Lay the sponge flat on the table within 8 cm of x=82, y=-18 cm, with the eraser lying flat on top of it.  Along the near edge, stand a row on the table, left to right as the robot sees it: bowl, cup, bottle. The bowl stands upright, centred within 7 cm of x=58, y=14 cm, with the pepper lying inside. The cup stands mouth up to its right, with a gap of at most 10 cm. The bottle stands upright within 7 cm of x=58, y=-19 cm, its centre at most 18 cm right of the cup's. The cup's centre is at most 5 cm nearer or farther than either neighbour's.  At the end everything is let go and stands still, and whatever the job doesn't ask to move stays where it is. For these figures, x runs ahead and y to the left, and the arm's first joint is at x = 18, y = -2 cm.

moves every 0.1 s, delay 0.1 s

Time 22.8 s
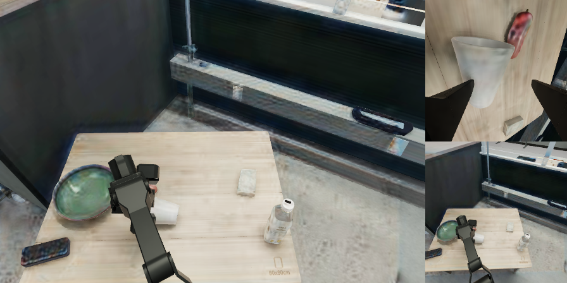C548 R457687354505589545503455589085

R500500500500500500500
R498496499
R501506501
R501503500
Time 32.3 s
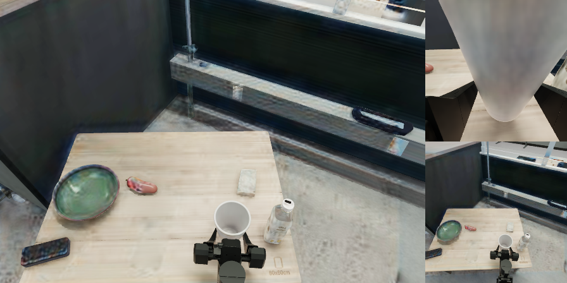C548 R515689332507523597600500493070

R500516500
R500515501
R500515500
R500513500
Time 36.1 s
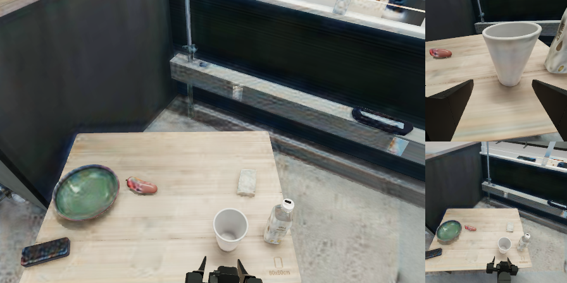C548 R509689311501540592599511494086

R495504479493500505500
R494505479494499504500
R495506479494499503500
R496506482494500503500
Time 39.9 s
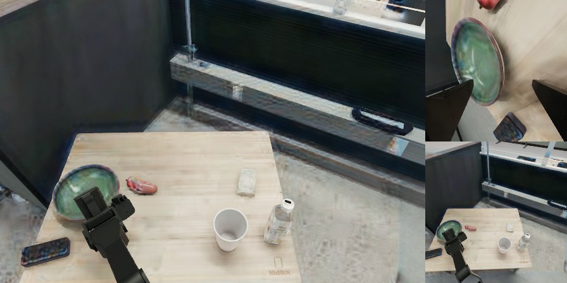C548 R417695346458573554545568442086

hold
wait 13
R497504503500499500482
R495508507500500500482
R496507506500500500495
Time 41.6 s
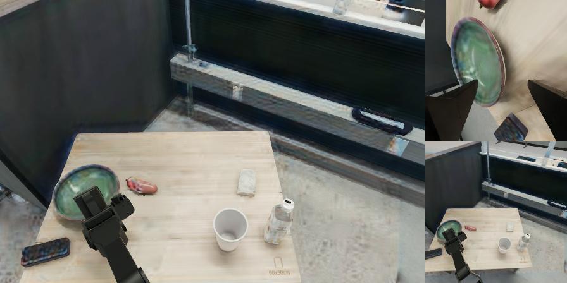C548 R417696347458573554545568442068

R496507506500500500477
R495508507500500500470
R494508507500500500486
R495507505500500500508
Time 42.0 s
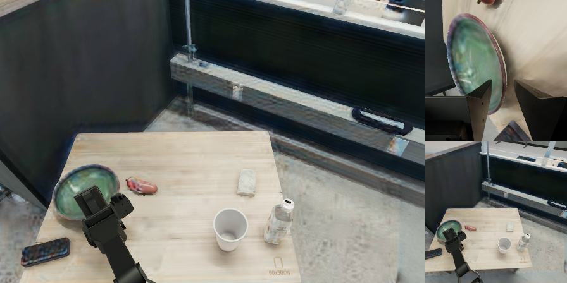C548 R415700350459573554545568442037

R497504504
R498503503
R498501502500500500460
R499501500500500500460
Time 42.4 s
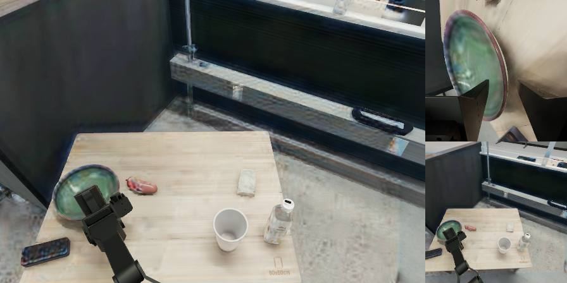C548 R414702351458573554545568442032

R500500500500500500475
R501500500500500500494
R499498500501499500495
R500499500500500500495
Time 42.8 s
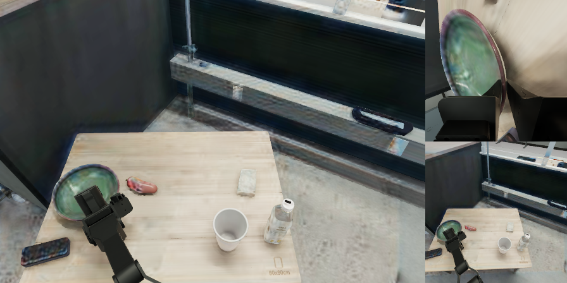C548 R414703351459574553545567442005

hold
R499493500
R500487500
R500484500
R500481501
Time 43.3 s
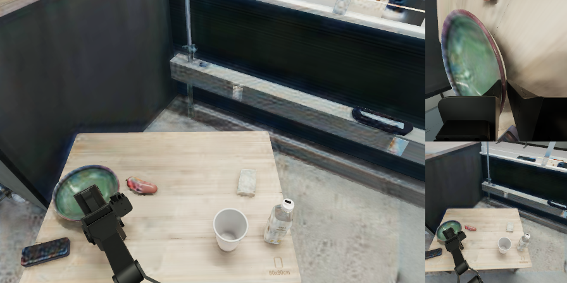C548 R414701351460575552546566441005

R500479501
R500481501
R500488501
R500494501
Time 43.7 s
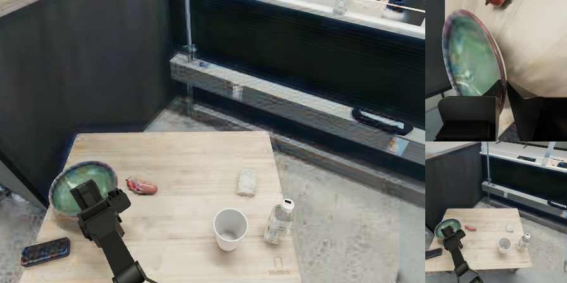C548 R414695351459575552546566441005

R500497501
R500496501
R500496501
R500496501
R499497501
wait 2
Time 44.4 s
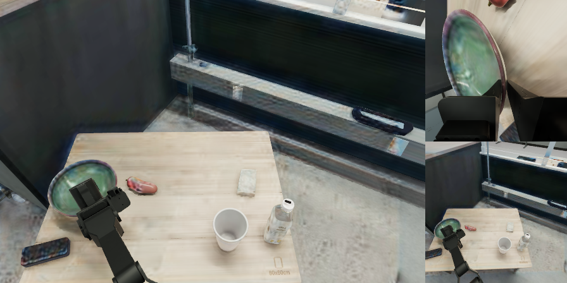C548 R414694351459574553546567441005

hold
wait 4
R502499499
R506498496500502500495
R514497492500504500495
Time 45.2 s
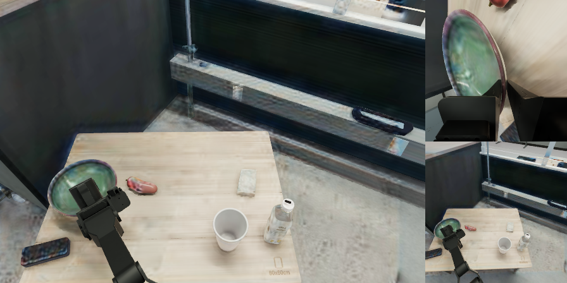C548 R414694350459574553546567441005

R521495488500506500495
R527495484499508500495
R533495480499510500495
R538495476499511500495
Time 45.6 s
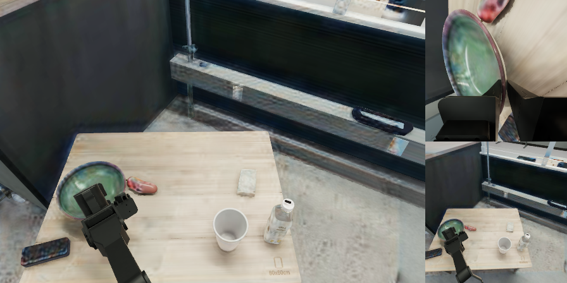C548 R423691345464575556540567437005

R542498471499512499495
R544501468499512500495
R546503466500513500495
R546507464500512500495
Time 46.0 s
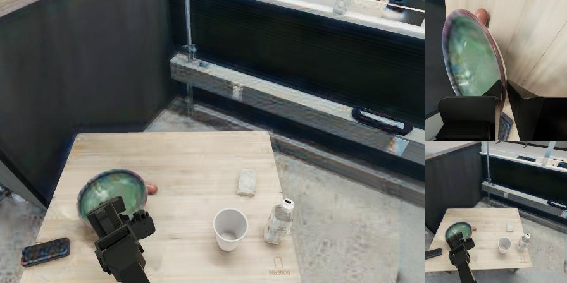C548 R439689334474575561530566431005

R545508465500512500495
R543510466500511500495
R539512467500510500495
R535513471501509500495
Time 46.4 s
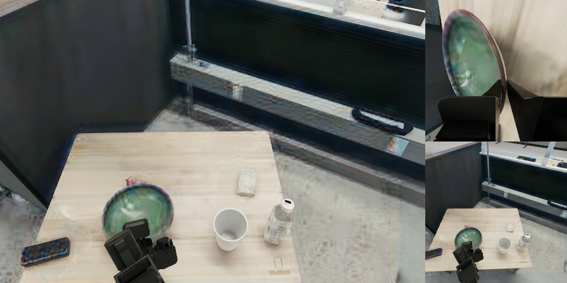C548 R457692320484575564518567428005

R529512476501508500495
R521509483501506500495
R513506490500503499495
R505503496
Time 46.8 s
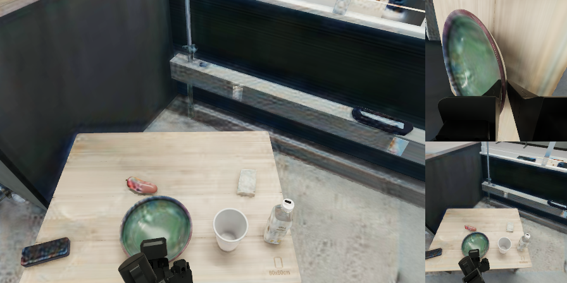C548 R467695311490574567511568427005

hold
hold
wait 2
R501507499
R501513500
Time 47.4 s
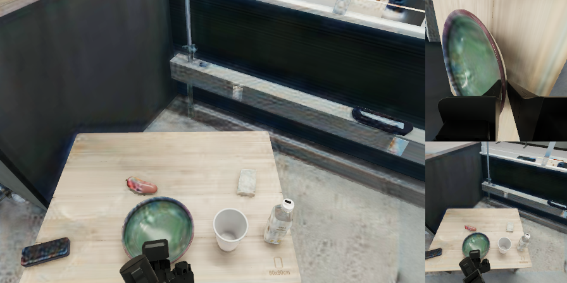C548 R468695311490574567511568427005

R500516500
R500514500
R500510500
R501506500
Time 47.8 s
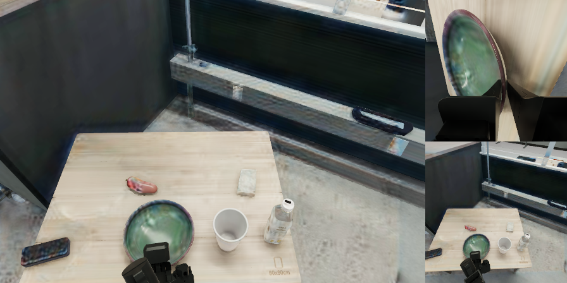C548 R468701311490574567511568427005

R500503500500500500523
R500501500500500500523
R500501499500500500518
R501502498
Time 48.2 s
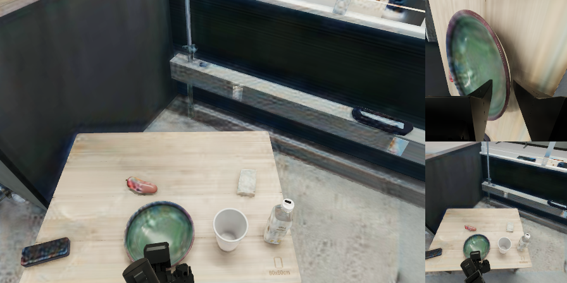C548 R468701312490573568511569428029

R501503498
R501502499
R501502499
R501497495500500500540
R501492492500500500540
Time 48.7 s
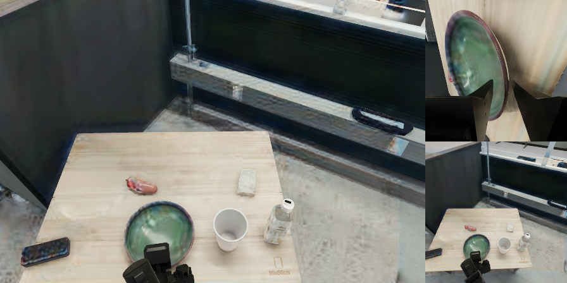C548 R468701311490573568511568428035

R502489490500501500540
R502489489500501500522
R502489489500500500508
R501490490
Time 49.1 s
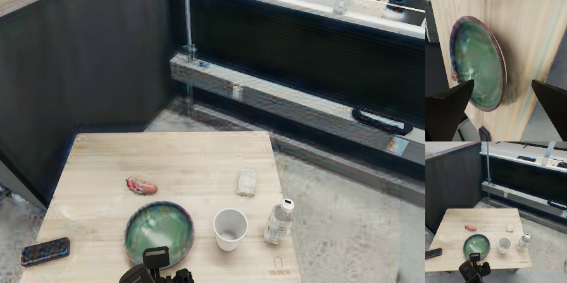C548 R468697307490573568510568428084

R502490491
R502489490
R501489490
R501490490
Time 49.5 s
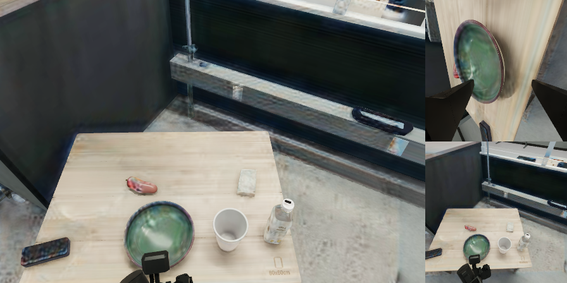C548 R469693303490573567511568428084

R502489490
R502489490
R501488490
R501489490
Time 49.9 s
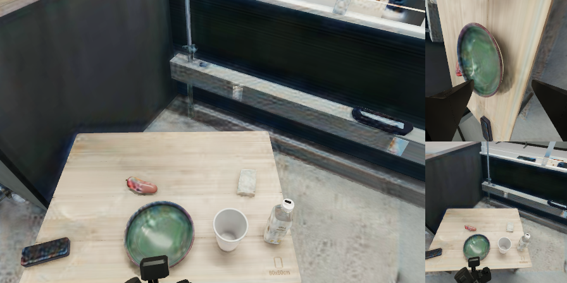C548 R470689299490573568511568428084

R501493495
R501498499
hold
hold
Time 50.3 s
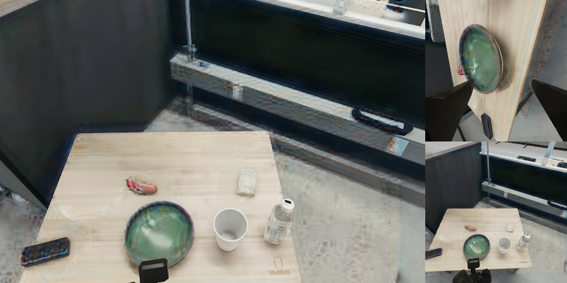C548 R470686297490573568511568428084

hold
R500500500
R498499502500498499500
R496496505500496498500
R494494508500495496500
R492493511500493494500
R490493512500491493500
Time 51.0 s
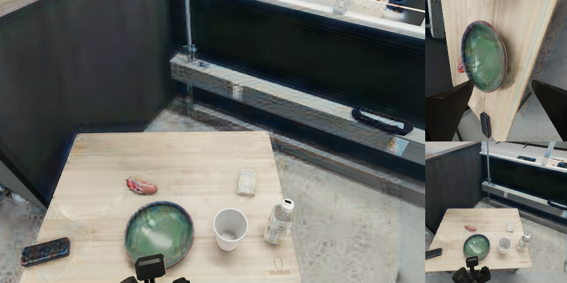C548 R468685299489573567517568429084

R488492515500489492500
R487492517500488491500
R486491520500487490500
R485492522500486490500
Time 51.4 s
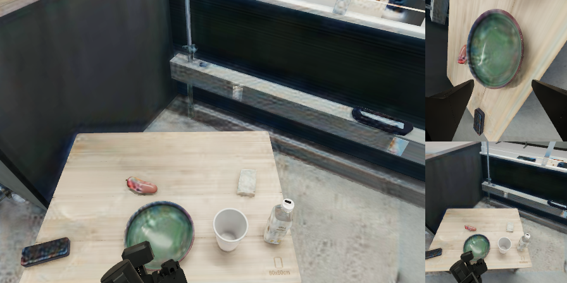C548 R463682305488575565536565433084

R485492524500484489500
R484492526501483488500
R483493528501482488500
R484495530502481488500
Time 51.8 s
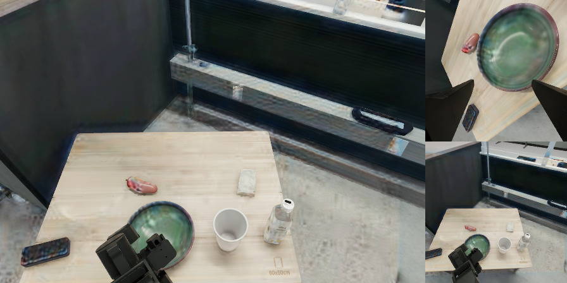C548 R457679315485576563559558444084

R484496531502480487500
R484497532502480487500
R485498534502480487500
R486501535503479487500
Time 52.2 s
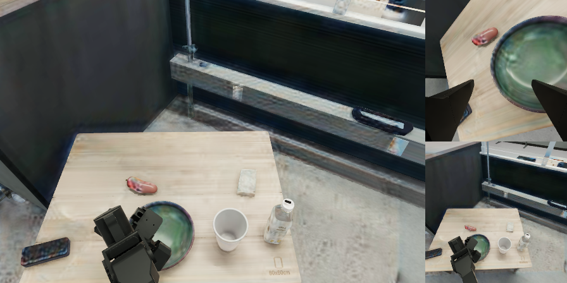C548 R451678328481578560581547465084

R487502535504479488500
R488504534504479488500
R490506534504479488500
R491507534504479488500
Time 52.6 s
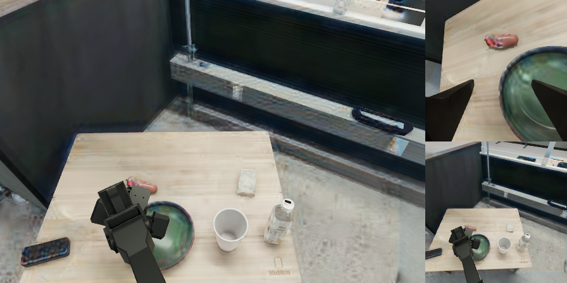C548 R445680342477578558594533494084

R492510533504479488500
R494509532505480489500
R495510531505480489500
R497512529505481489500
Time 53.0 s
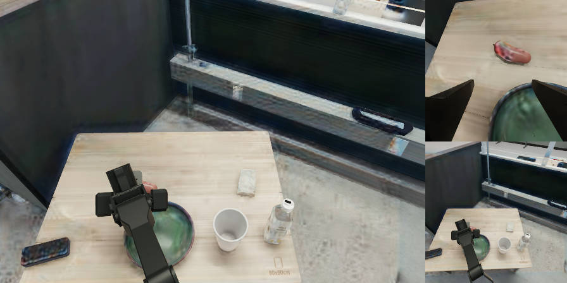C548 R442684355472579555596517523084

R498513527505482490500
R498512525506483491500
R499513523505484492500
R500512521505485493500
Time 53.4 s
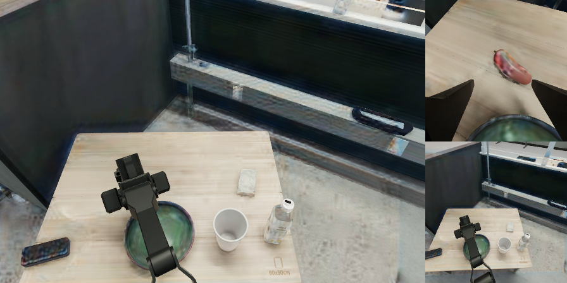C548 R442689365469579553588503547084

R501512518505487493500
R502511516504488494500
R502509514504490495500
R501507511503492496500
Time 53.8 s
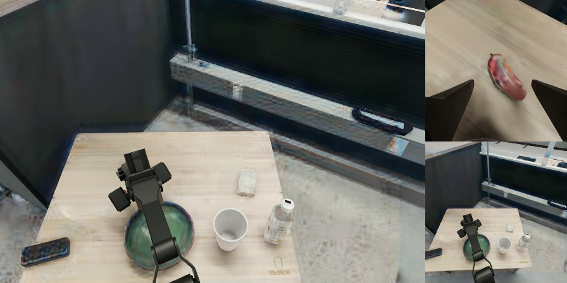C548 R442694372466578552578492563084

R501507508503493497500
R501505506502495498500
R500504504501497498500
R500500502
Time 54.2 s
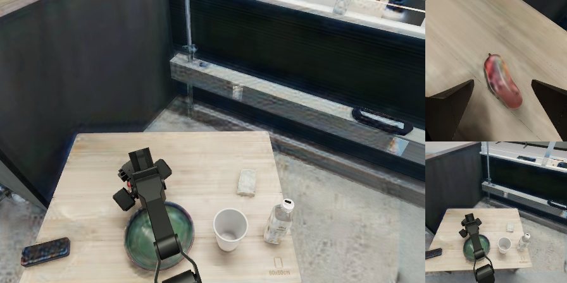C548 R443697375464578551571487569084

R500499500
hold
hold
hold
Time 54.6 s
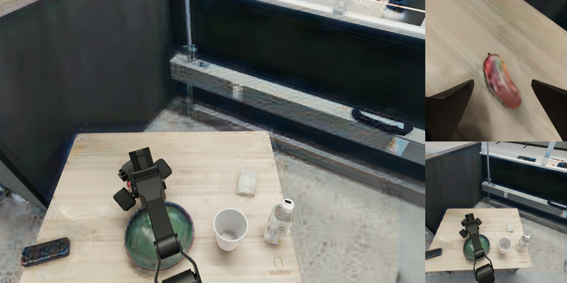C548 R443697375464578551571487569084

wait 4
R498505502
R498511504
R498510504
R498512503
R497512504
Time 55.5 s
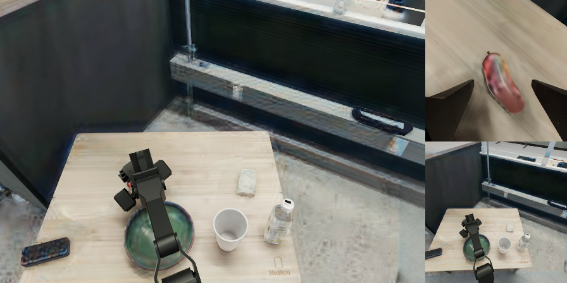C548 R442700377464578551571487569084

R497515505
R498510502
R499504501
R499503501
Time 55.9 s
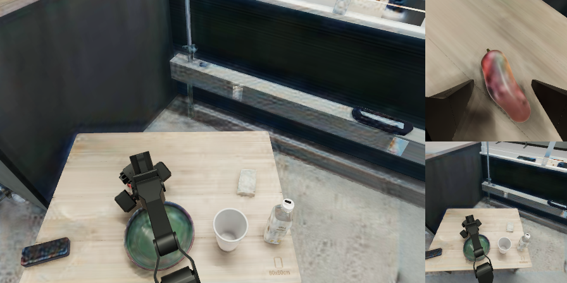C548 R441705378464578551571487569084

R499503501500500500460
R500502501500500500460
R500501500500500500460
R500501500500500500460
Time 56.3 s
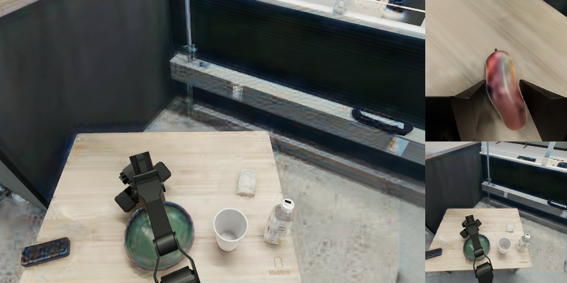C548 R441705378464578552571486569045

R501502500500500500460
R500500500500500500460
R500501500500500500460
R500500500500500500460
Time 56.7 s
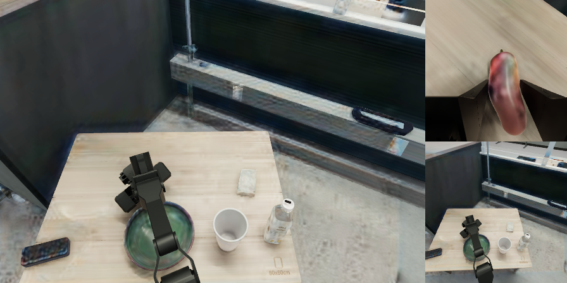C548 R441705378464578552571486569041

R502495498
R501489496
R502486495
R502485495
R502487494
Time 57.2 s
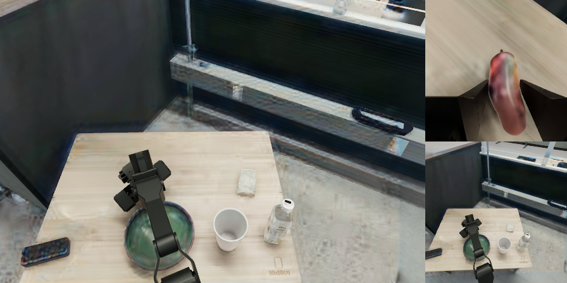C548 R441701377464578552571486569041

R502486495
R501491497
R501491497
R502488495
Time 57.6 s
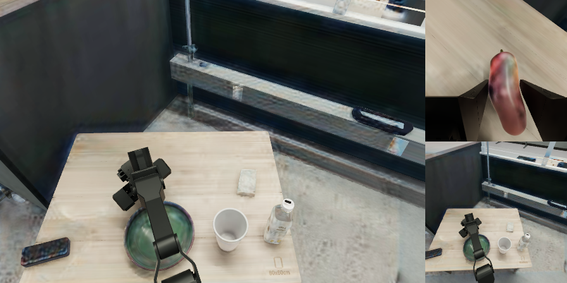C548 R442697375464578551571486569041

R502485495
R502485495
R502486495
R503486495
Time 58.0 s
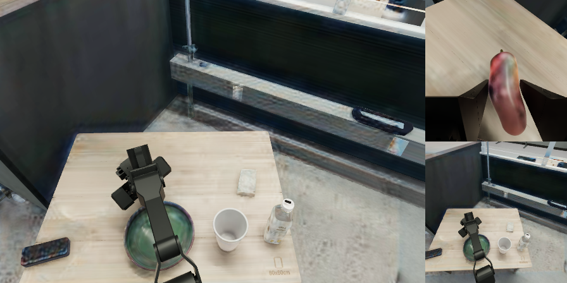C548 R443691373464578551571487569041

R502490497
R500496498
hold
hold
